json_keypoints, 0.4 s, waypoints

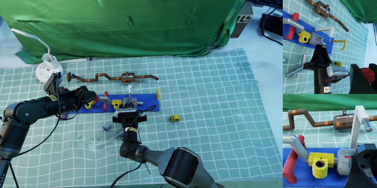R 382 3 76, 94 3 -35, 2 -100 -3, 24. L 334 126 296, 49 -59 -65, 20 -65 74, 18. Camera 48 -27 902, 43 -3 -90, -3 -100 2
{"right": {"points": [269.9, -0.2, 118.0, 381.7, 25.1, 76.3, 382.5, -18.4, 74.8]}, "left": {"points": [275.2, 196.5, 373.4, 337.8, 114.1, 309.8, 330.3, 138.3, 282.1]}}

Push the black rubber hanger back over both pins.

{"right": {"points": [273.7, -1.5, 115.3, 386.7, 14.3, 75.0, 386.8, -16.3, 75.0]}, "left": {"points": [275.4, 196.5, 373.6, 336.3, 119.0, 304.2, 331.9, 133.3, 287.9]}}
